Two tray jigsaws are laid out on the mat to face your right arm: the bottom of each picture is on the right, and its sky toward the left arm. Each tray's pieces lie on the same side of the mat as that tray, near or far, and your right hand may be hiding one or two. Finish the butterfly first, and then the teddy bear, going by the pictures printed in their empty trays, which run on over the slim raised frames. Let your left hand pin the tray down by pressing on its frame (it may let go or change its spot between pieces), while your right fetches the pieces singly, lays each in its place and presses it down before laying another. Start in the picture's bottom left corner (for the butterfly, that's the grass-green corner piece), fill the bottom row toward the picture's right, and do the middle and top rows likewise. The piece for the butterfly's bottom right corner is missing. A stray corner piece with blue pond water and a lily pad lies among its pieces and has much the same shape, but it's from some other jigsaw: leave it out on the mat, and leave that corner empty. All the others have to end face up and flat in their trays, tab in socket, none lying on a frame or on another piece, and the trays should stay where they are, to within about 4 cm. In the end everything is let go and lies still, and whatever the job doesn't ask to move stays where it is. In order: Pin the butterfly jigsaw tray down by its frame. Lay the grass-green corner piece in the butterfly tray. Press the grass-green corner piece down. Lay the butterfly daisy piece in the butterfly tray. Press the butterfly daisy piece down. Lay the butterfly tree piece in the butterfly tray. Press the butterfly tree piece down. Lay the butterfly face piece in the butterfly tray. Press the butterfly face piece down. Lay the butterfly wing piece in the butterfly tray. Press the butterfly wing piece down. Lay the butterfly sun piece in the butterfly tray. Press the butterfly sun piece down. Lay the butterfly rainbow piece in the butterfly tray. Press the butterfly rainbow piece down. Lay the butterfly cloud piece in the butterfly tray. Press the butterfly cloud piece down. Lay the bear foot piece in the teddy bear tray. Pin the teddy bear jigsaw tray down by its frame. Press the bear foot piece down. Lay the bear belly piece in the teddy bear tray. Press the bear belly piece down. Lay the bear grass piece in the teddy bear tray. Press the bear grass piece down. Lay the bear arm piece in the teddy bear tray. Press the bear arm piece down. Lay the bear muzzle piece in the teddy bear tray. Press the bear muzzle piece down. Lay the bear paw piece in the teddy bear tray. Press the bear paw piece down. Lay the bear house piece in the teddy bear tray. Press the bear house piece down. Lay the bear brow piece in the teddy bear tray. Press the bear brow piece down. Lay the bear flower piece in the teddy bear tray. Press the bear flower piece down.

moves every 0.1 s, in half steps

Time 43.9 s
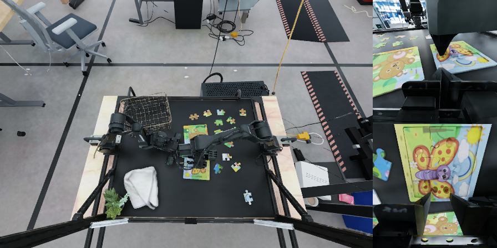C566 R513727300499600499401500513039 L498727304590536476474501403000

R497510504
R500504502
hold
hold
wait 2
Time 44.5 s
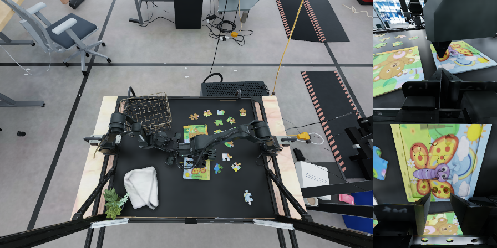C566 R513727300499600499401499513039 L498727304590536476474501403000

R500500500500500500514
R500500500500498500507
R500498500
R500494500
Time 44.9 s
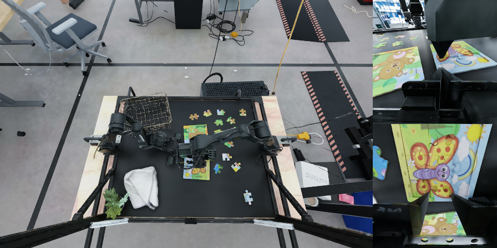C566 R513727300499600499401499513047 L498727304590536476474501403000

R499494492500500500475
R500496482500500500475
R496500480500500500469
R496508484500502500482
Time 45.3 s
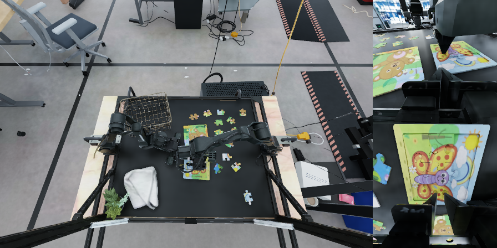C566 R512727297499600499401500512010 L498727304590536476474501403000

R499512492500500500492
R504514498
R504510500
R502504502
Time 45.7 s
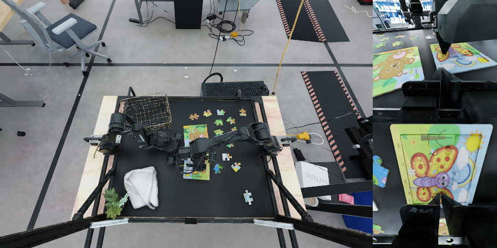C566 R512728297499600499401499513003 L498727304590536476474501403000

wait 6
R502496500
R502490500
R522482495500510500508
R539472491498520502508
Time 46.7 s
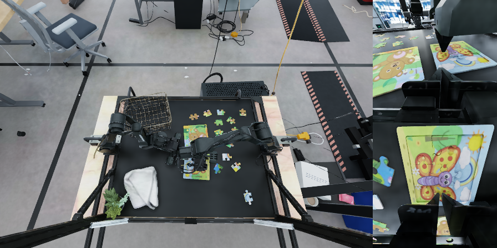C566 R515726297500600499401500517008 L498727304590536476474501403000

R585476484498536500522
R616482478498546500518
R632492474498552498529
R630494474498552500519
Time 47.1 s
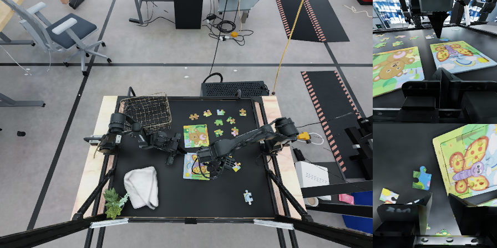C566 R538723292500600499412500547039 L498727304590536476474501403000

R632502474498552500517
R632506474498550500508
R618512478498546500505
R603514482498542500500
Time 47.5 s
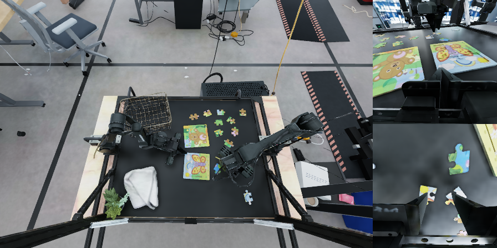C566 R564724288499600499432500573052 L498727304590536476474501403000

R567518488498530500500
R541520491498520500500
R515512494498508502500
R504502498
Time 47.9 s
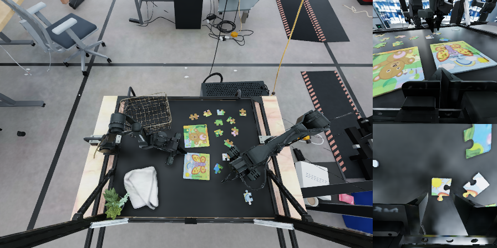C566 R571727286499600499442500581052 L498727304590536476474501403000

hold
hold
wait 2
R498506500500504500500
R496512500500508500500
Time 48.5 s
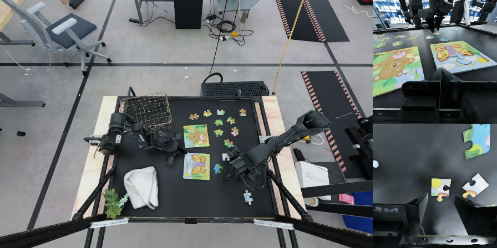C566 R571727286498600499442500582052 L498727304590536476474501403000

R498516502500506500500
R500516500
R500510500500500500484
R500502500500500500484
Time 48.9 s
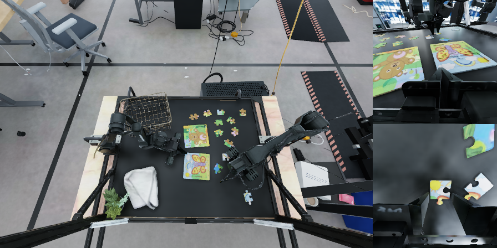C566 R571730286498600499444500583043 L498727304590536476474501403000

R500500500500500500489
hold
R500482500
R500464500
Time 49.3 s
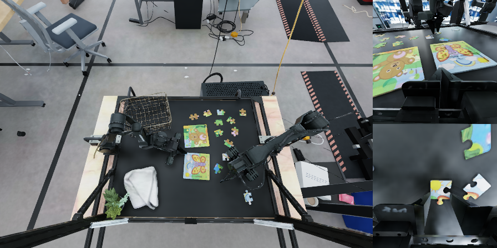C566 R570728286498600499444500583040 L498727304590536476474501403000

R500472500500500500506
R500490500
hold
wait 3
R479492496500506500500
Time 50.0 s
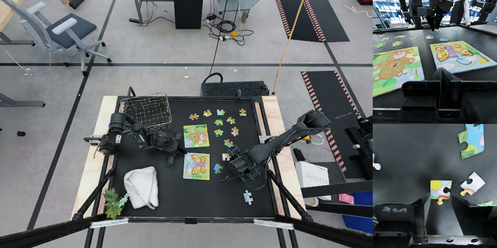C566 R570725286499600499444500583040 L498727304590536476474501403000

R459484493500514500500
R420484489500526500500
R392488487500532500500
R377490483498536500500
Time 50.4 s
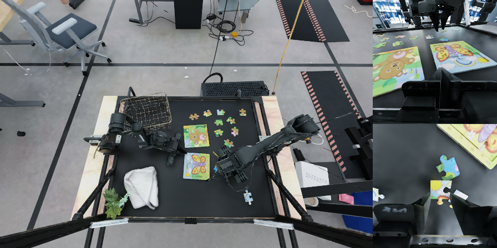C566 R556723284498600499457500590040 L498727304590536476474501403000

R379494482498536500500
R379498484500536500500
R379500484500536500500
R377502484498536500500
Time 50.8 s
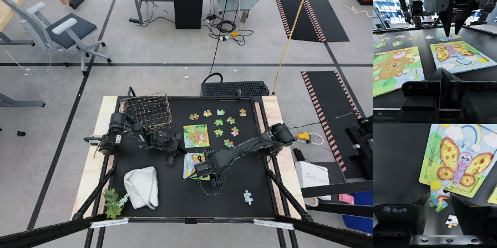C566 R532723280498600499481500598040 L498727304590536476474501403000

R379504482498536500500
R391508485498532500500
R404510487500530500500
R435514492500522498500
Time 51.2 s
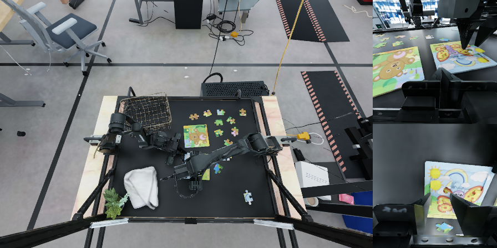C566 R508725277498600499506501600040 L498727304590536476474501403000

R459514495500514500500
R484514498500506500500
R494510501
R500506500
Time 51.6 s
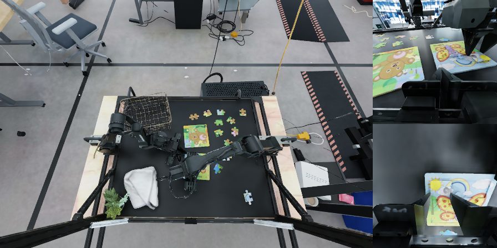C566 R504727276498600500510501599040 L498727304590536476474501403000

hold
hold
hold
hold
R500502500500500500514
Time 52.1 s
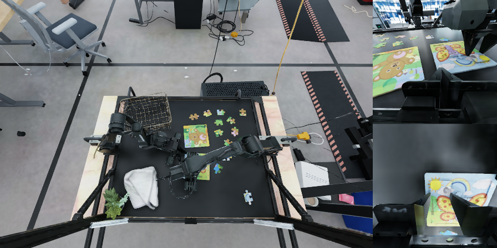C566 R504727276498600500510501599040 L498727304590536476474501403000

R500498500500500500507
R500496500
R500490500
R492492501500500500475
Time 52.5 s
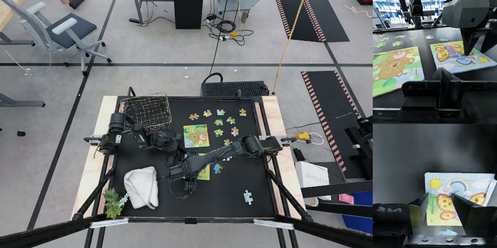C566 R504727276499600500510501599042 L498727304590536476474501403000

R484496502500500500475
R482500502500500500469
R484508502500500500482
R492512503500500500492
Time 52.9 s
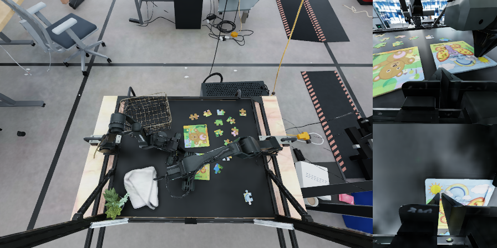C566 R501727276499600500511500599004 L498727304590536476474501403000

R500514502
R502508502
hold
R500504502
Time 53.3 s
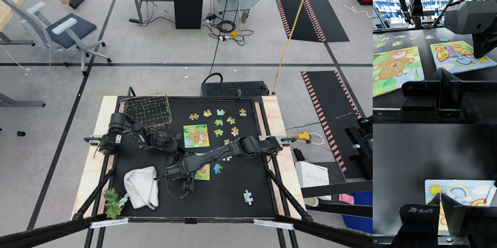C566 R501728276498600499511501599004 L498727304590536476474501403000

R500504502
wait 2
R500494500
R498488498
R517484492500486500505
R538476483500470500505
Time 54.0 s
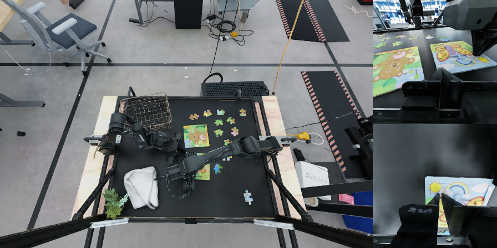C566 R502727276499600500509500600005 L498727304590536476474501403000

R577478469500446500516
R606482457502430502514
R620488455502422502520
R621492453500422502513
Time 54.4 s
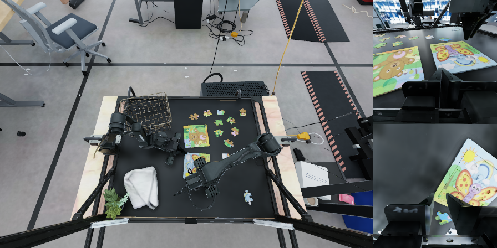C566 R524723268499600499458500591028 L498727304590536476474501403000

R622494455500422500520
R619496453500422502514
R621500453502422502515
R619500453502424502508
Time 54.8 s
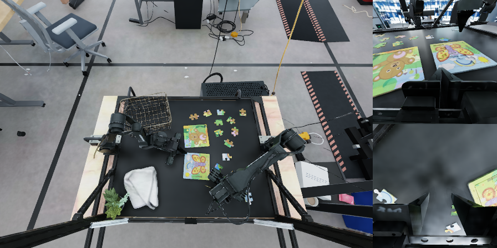C566 R549722259500600499417500556049 L498727304590536476474501403000

R619504453500422500505
R620508455500422502500
R606510461500430502500
R594512465500438502500
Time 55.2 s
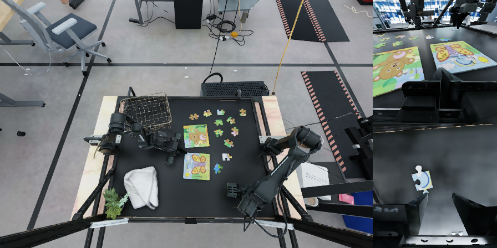C566 R571724252500600499400500508052 L498727304590536476474501403000

R564516476500456500500
R540516483500470500500
R515508492500488500500
R503502496
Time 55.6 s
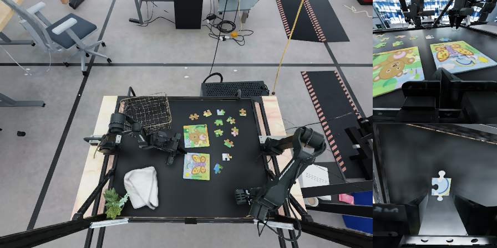C566 R579727249500600499401500489052 L498727304590536476474501403000

hold
hold
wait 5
R502506498
R502512498500502500500
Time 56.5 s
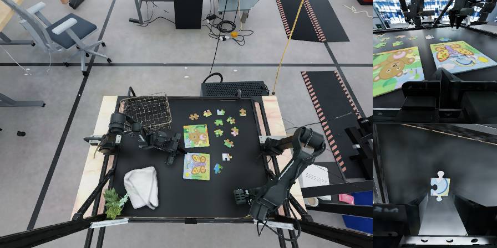C566 R578727249500600499401500490052 L498727304590536476474501403000

R500518500
R500518502
R500510502500500500484
R500504502500500500484
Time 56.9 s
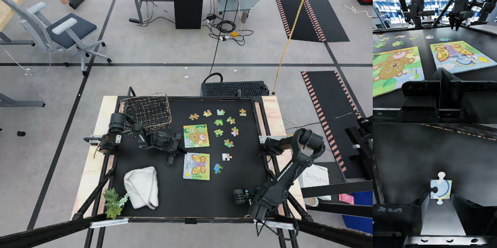C566 R578730249500600498400500490043 L498727304590536476474501403000

R500500500500500500489
hold
R500484500
R500466500
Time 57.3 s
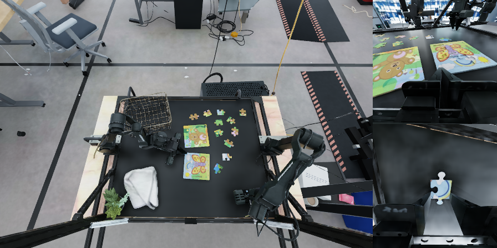C566 R578728248500600498400499490039 L498727304590536476474501403000

R500472500500500500507
R500490502
hold
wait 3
R479494511500502500500
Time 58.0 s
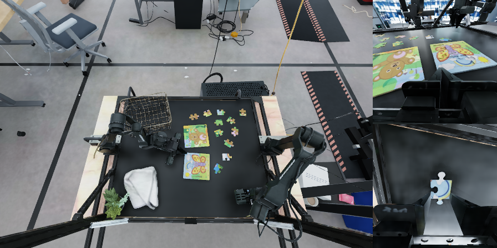C566 R578725249500600499400500491039 L498727304590536476474501403000

R458486523500504500500
R421484544500506502500
R396488559500508502500
R383492568500508500500
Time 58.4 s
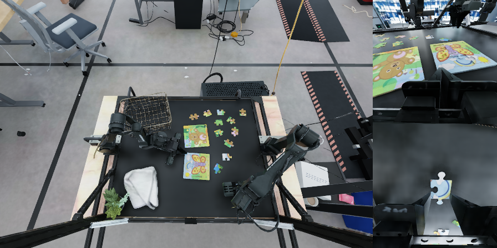C566 R561722258499600498400499496039 L498727304590536476474501403000

R383496568500508500500
R381498567502506500500
R383500566502508500500
R383500566500508500500
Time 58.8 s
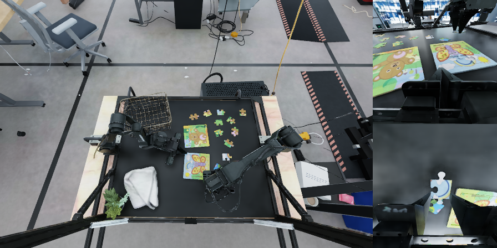C566 R537722271500600498400500501039 L498727304590536476474501403000

R383502568500508500500
R381504567500508502500
R383506566502506500500
R396510559502506500500
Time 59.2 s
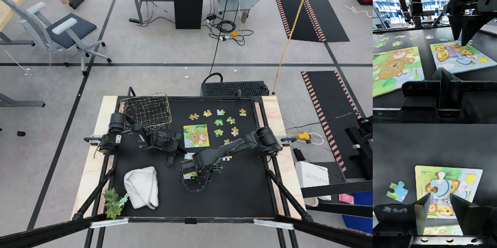C566 R514724284499600498400499507039 L498727304590536476474501403000

R405510552500506500500
R438514538
R459514525500504500500
R483512510
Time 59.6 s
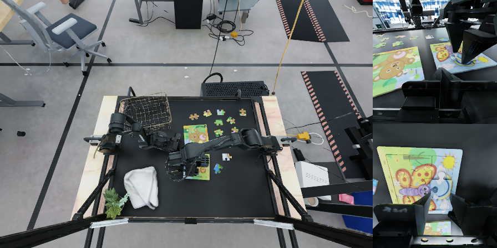C566 R502726291499600499400500509039 L498727304590536476474501403000

R494510501
R502506500
hold
hold
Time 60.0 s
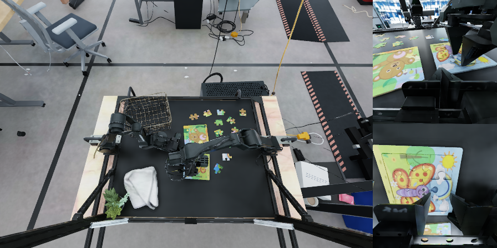C566 R502727291499600499400500510039 L498727304590536476474501403000

hold
hold
hold
R500500498
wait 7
R500500500500500500514
R500500500500500500507
R500496500
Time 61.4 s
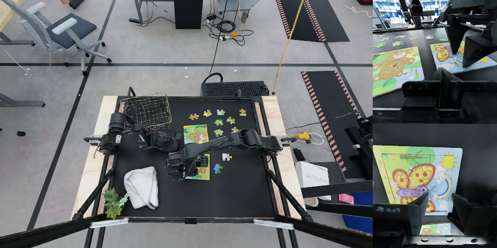C566 R502727291499600499400500510048 L498727304590536476474501403000

R500492500
R499492492500500500475
R500496484500500500475
R498502482500500500470
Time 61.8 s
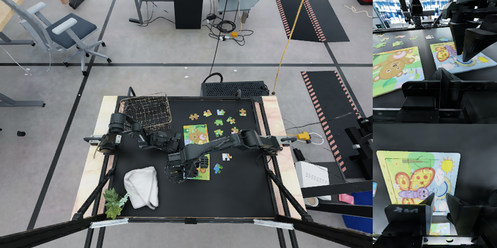C566 R502726289499600498400499510024 L498727304590536476474501403000

R496508484500500500483
R499512492500500500491
R504514498
R504510502
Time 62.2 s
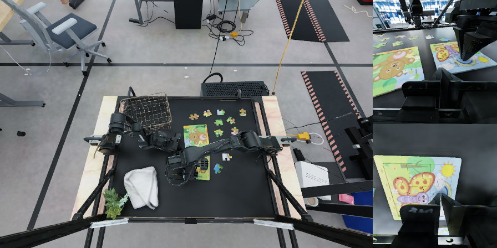C566 R501728287499600498400499510003 L498727304590536476474501403000

R502504502
R504504502
R502504502
R502504502
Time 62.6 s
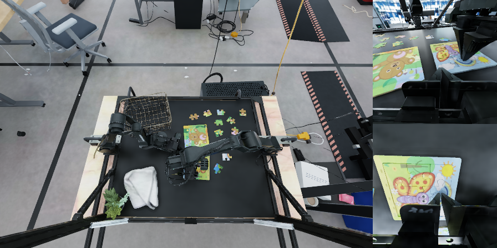C566 R501728287499600498400499510003 L498727304590536476474501403000

R502504502
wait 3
R500494500
R498488500
R517480504500518502508
R539474509498536502508
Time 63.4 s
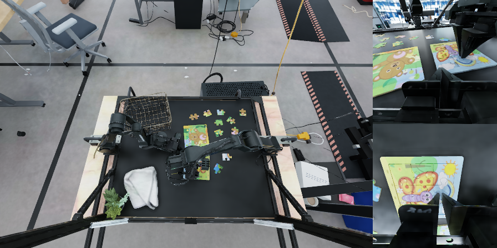C566 R503727288500600499401500513005 L498727304590536476474501403000

R583476516497566504523
R614480523495586507518
R628490525495596507528
R626494525495596507519
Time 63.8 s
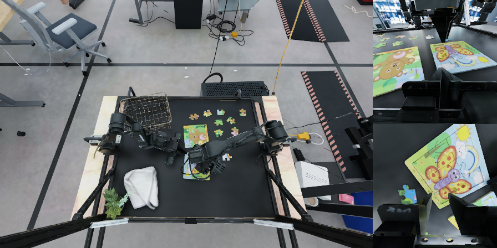C566 R527723292496600499428498569039 L498727304590536476474501403000

R628502527493596505518
R628504525491596505508
R615510522491586505500
R601516520493576505500
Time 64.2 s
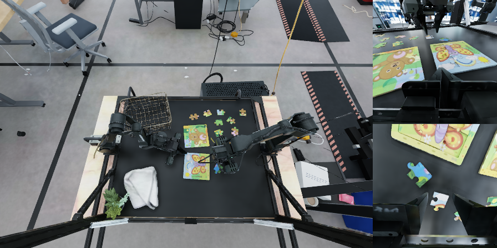C566 R549723296492600499477499597051 L498727304590536476474501403000

R566518514495554505500
R541520507496536502500
R514510502498516502500
R504502500
